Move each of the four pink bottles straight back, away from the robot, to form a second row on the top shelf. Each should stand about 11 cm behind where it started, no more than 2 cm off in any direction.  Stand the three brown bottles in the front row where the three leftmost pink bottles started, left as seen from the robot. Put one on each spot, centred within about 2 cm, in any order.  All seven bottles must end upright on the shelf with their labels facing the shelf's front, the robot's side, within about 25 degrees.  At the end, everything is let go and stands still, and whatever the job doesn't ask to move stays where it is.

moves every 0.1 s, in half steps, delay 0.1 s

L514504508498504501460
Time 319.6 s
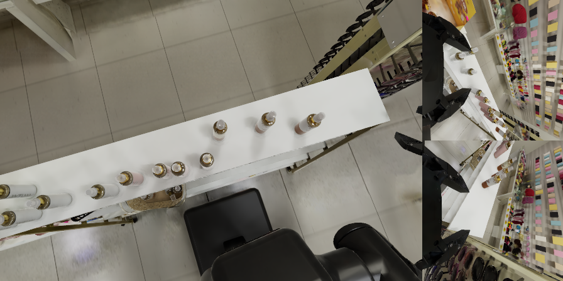C579 R638669300442559557571502570103e642658191 L376634223519559578598499478103e415645136

L529510515496508505460
L558520529488516505463
L580528540482524505479e494468492
L600536551476536510494e482448499
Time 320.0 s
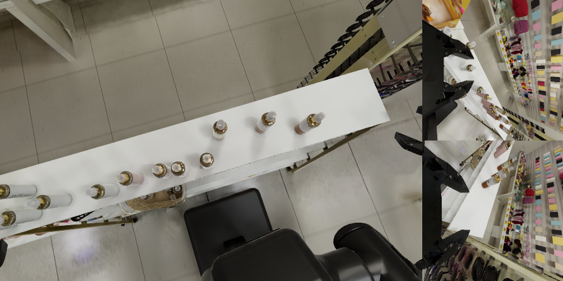C579 R638669300442559557571502570103e642658191 L385636227523563574595500470064e414643136

L606542551471542515500
L611542555468546518500
L615542556468548518500
L613540555472546519500
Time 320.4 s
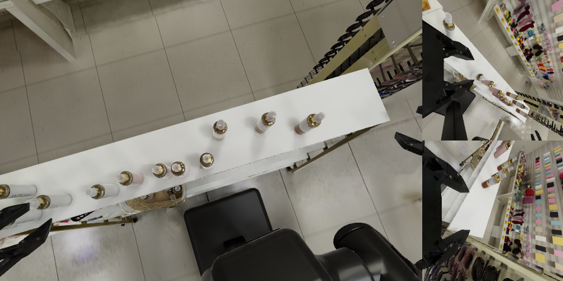C579 R638669300442559557571502570103e642658191 L406643238534579552583501444061e408633141

L612540553476544520500
L595534546482534518500
L580528540485526515500
L556520529491518510500
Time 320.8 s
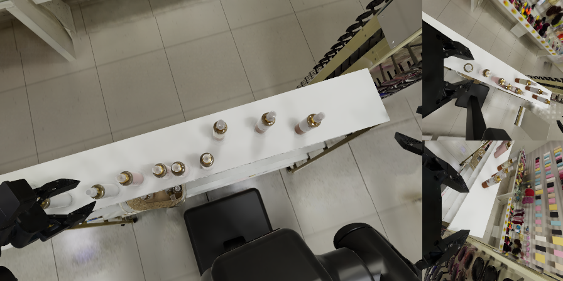C579 R638669300442559557571502570103e642658191 L426651248534589530565500424061e400623156

L540514520496512507500
L518506509497506503500
L508502502
hold
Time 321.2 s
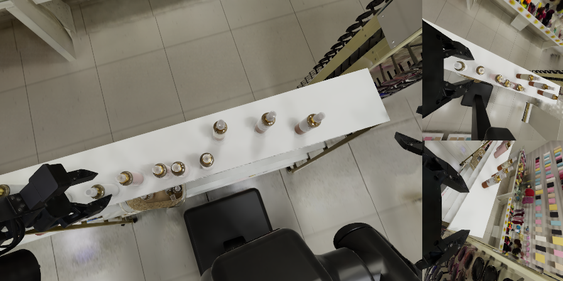C579 R638669300442559557571502570103e642658191 L433653251533591524560500420061e398619163

hold
hold
L509516505
L516532509
L525560513
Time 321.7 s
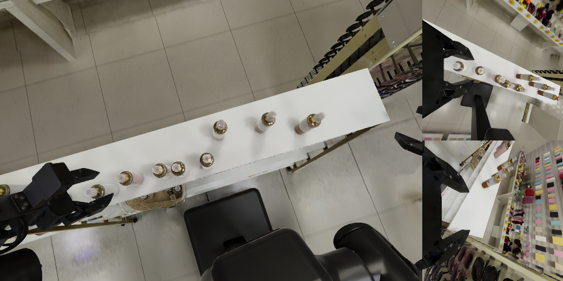C579 R638669300442559557571502570103e642658191 L434655252533591525560500420061e398619164

L532580518500500500500
L535582516
L531576515
L523556509
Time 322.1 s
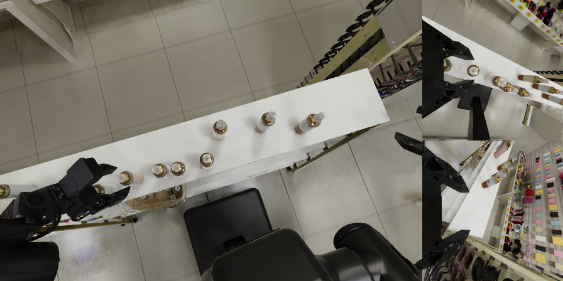C579 R638669300442559557571502570103e642658191 L439669257532591526560501420061e397619166

L516540502
L510520503498500499460
L504508499498500499460
L500500500500500500460
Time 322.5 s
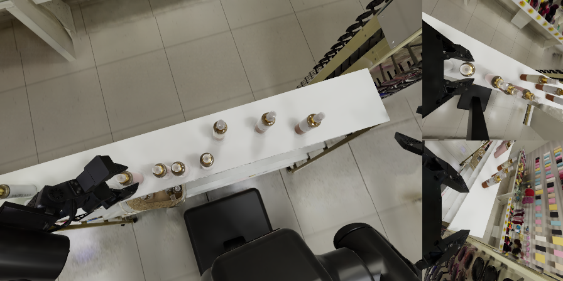C579 R638669300442559557571502570103e642658191 L442676258533591525560500420046e397619168

L498500499500500500460
L498490499500500500460
L500480500500500500460
L499472504
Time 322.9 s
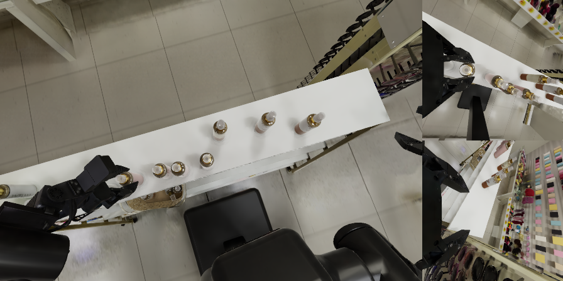C579 R638669300442559557571502570103e642658191 L442675257533591524560500420041e397619168

L499472504
L499482502
L499490502
L499496502
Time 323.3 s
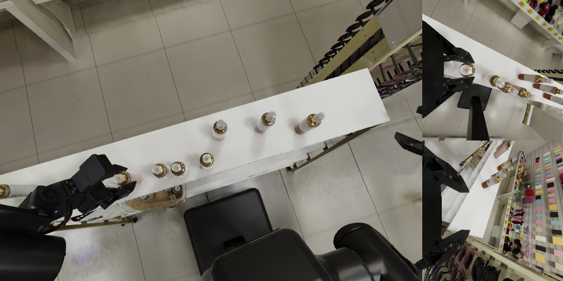C579 R638669300442559557571502570103e642658191 L442672257533591524560500420041e397618169

L499496502
L499496502
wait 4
L494498515500504500490
L489498530500510500490
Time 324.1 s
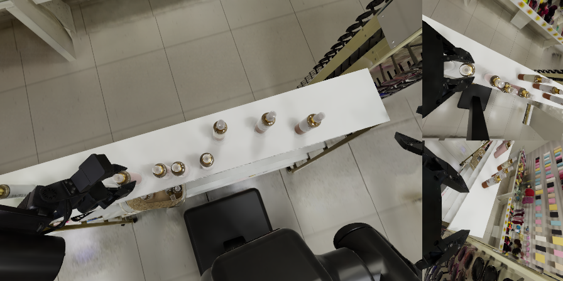C579 R638669300442559557571502570103e642658191 L442671258533591524559500419041e397617170

L484502556500522500490
L479506575498530499490
L474510582498532501490
L474512584498532501490
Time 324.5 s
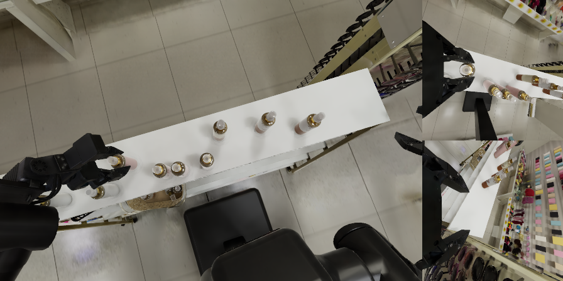C579 R638669300442559557571502570103e642658191 L438670271536591520544502410041e396615179

L481520565496524499490
L485530546496516499490
L494530521498508499490
L498528506
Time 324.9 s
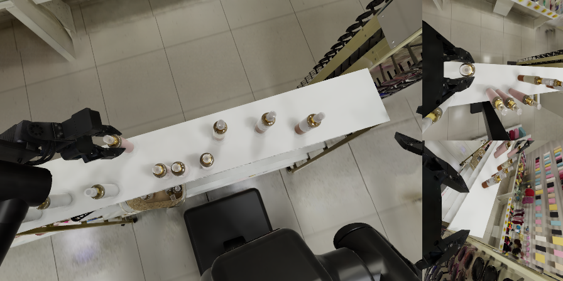C579 R638669300442559557571502570103e642658191 L434673283539591513530501404041e397613191

L501518498500500500520
L499510498499500502520
L498504499500500500518
L498504499500500500508
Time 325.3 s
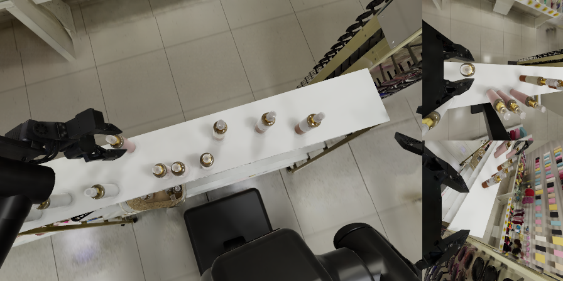C579 R638669300442559557571502570103e642658191 L434675284539591513529501404056e397614191

L501504498
L501504498
L499504498
hold
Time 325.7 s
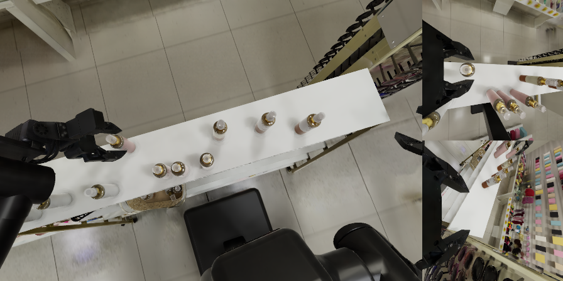C579 R638669300442559557571502570103e642658191 L435675284539591513529501404060e397614191

hold
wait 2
L494484498
L487470496498500499500
L474440497
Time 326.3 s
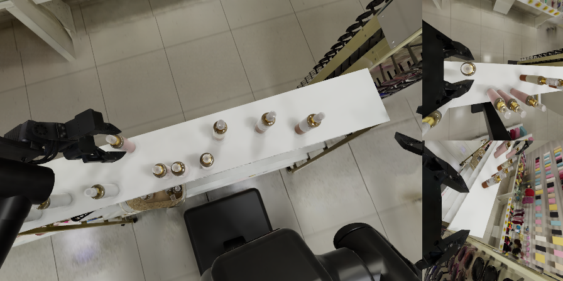C579 R638669300442559557571502570103e642658191 L434674283539591512529500404060e397614191

L466418495
L478414490
L493424481502496501500
L525440463502494501500
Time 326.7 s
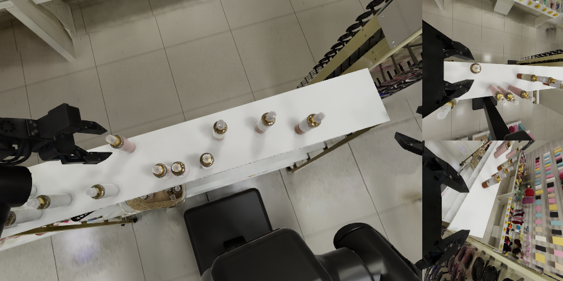C579 R638669300442559557571502570103e642658191 L429661280539591511530499404060e397611189

L552450450504494501500
L578468437504494501500
L594482433502492501500
L588492440502494501500
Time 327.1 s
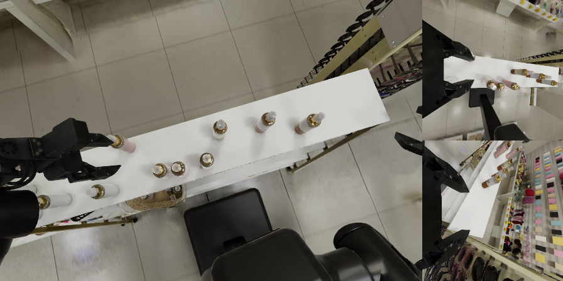C579 R638669300442559557571502570103e642658191 L441653269538591513536499407060e397610183

L573496450
L549498466502498501500
L533496478
L517496490
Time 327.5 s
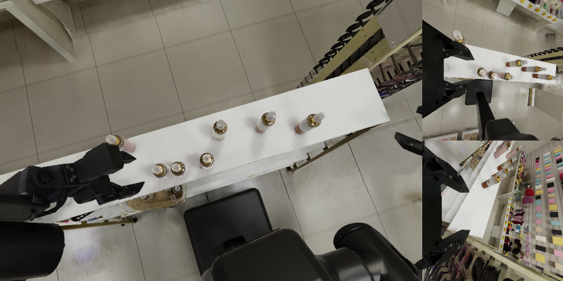C579 R638669300442559557571502570103e642658191 L455654260538591515539499408060e397609181

L507496498
hold
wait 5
L508516500
L516532501
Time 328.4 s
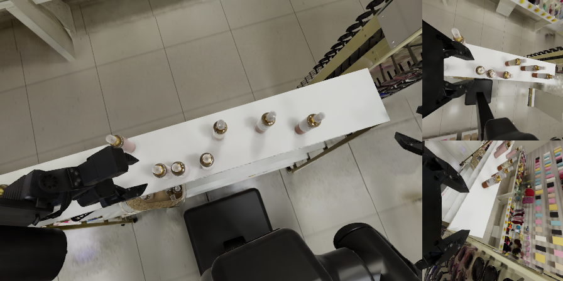C579 R638669300442559557571502570103e642658191 L456653259538591516538500408060e397608181

L529562502
L538582507499500502500
L538584505
L536578506
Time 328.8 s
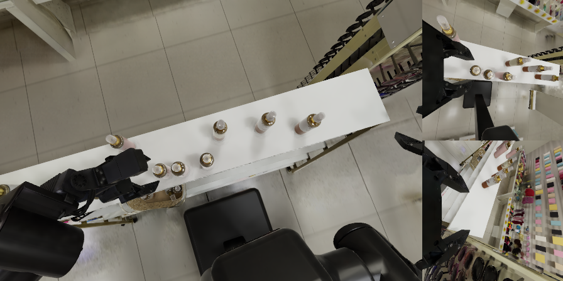C579 R638669300442559557571502570103e642658191 L462665261537591518539502408060e397610184

L526558503
L519542499
L510522501498502499460
L505510497498500499460
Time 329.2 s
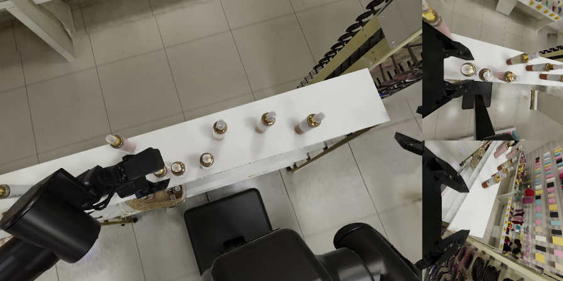C579 R638669300442559557571502570103e642658191 L466675262537592516539501408056e397611189

L501502498498500499460
L500502500498500499460
L499492502500500500460
L500482500500500500460
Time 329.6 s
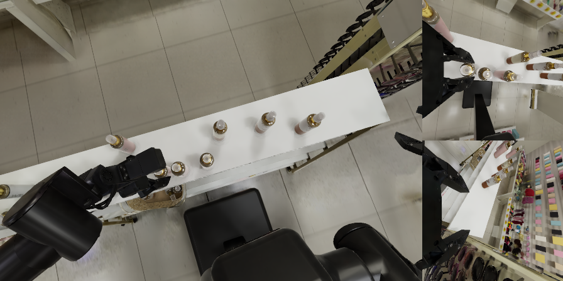C579 R638669300442559557571502570103e642658191 L467676262537592515538500408041e397611189

L500474500
L499472504
L499482504
L501492504
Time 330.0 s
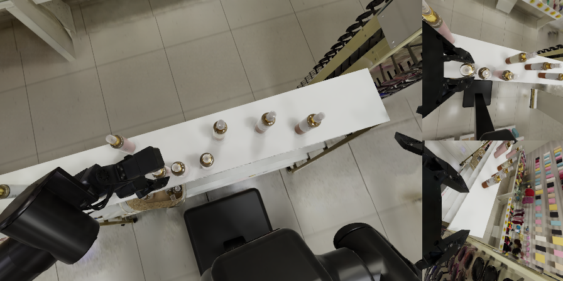C579 R638669300442559557571502570103e642658191 L467672262537592515538500408041e397610190

hold
hold
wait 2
L494498515501504498490
L487498530501508498490
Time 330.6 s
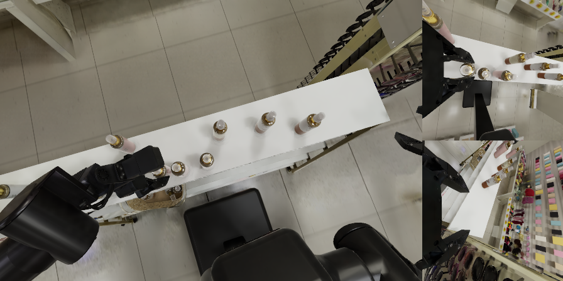C579 R638669300442559557571502570103e642658191 L467671263537592515538500407041e398610190

L478502554501514498490
L473504573498520499490
L468508582498520499490
L470510583498522499490
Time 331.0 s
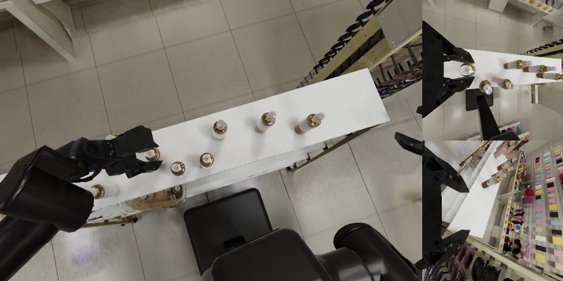C579 R638669300442559557571502570103e642658191 L462670276539591512526501404041e399610195

L476520564498516499490
L483528545498510499490
L493530519496506499490
L499528504
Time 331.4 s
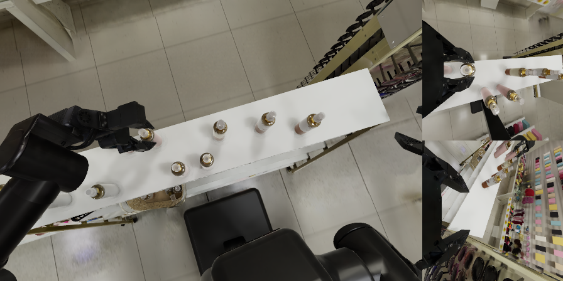C579 R638669300442559557571502570103e642658191 L457673288541591508516501401041e401610204

L501518498498500501520
L500508500499500502520
L500504500500500500518
L501502498500500500508
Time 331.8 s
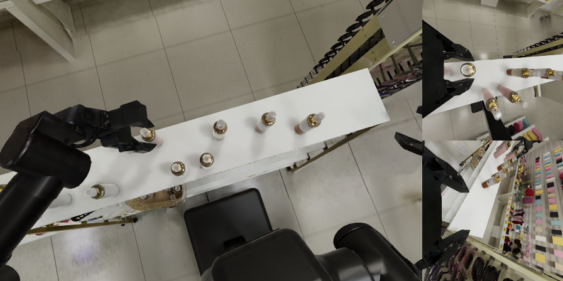C579 R638669300442559557571502570103e642658191 L457675288541591507516500401056e401611205

hold
hold
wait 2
L490484497
L482466497
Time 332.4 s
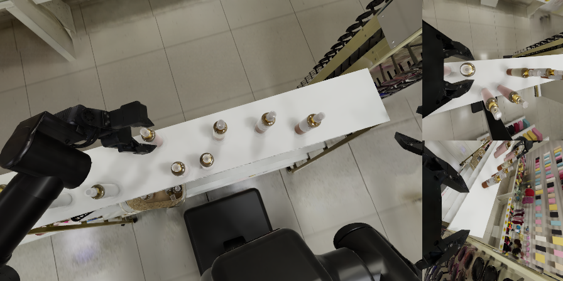C579 R638669300442559557571502570103e642658191 L457675288541591506516500401060e401611205

L470436498
L463414498
L477414485504502501500
L496426472504506501500
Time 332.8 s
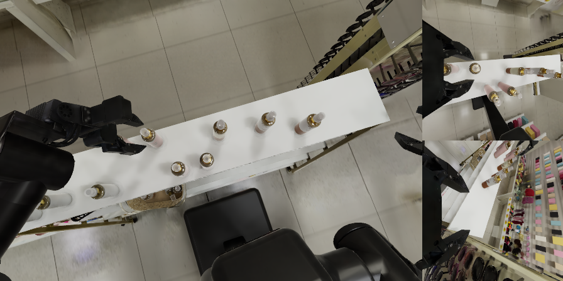C579 R638669300442559557571502570103e642658191 L452663286541591505515499401060e400608202

L529446444502510501500
L555460424502512501500
L564478421502514501500
L562490428502514501500
